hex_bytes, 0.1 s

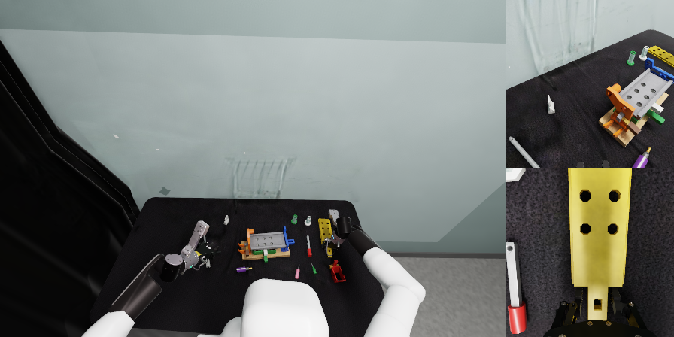R 418 1177 603, 1 99 17, 100 0 -6, 34. L -143 1019 519, 46 62 64, 81 0 -58, 23. Camera 1197, 2 71 70, 100 -3 0

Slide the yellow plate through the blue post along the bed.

7FA7FC801800800800FFF800800800800800800A8D
